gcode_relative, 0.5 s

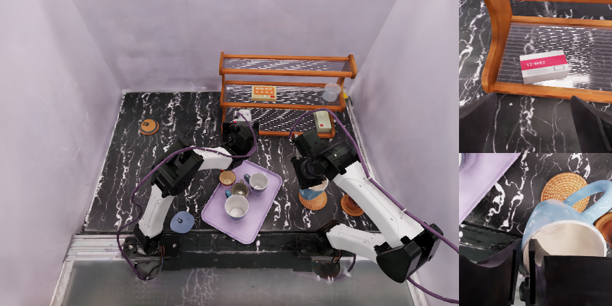R 164 -218 174, 34 7 -94, 27 -96 2, 6. L 459 -14 76, 96 4 -27, 3 -100 -4, 90. Camera -185 0 942, 52 3 -85, 0 -100 -3

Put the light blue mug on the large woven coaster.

T1 G91 G1 X3.7 Y-23.9 Z-22.9 A0.3 B-0.2 C-6.2 S0.0
T2 G91 G1 X6.9 Y-15.4 Z-13.0 A0.5 B-1.9 C-0.7 S89.8
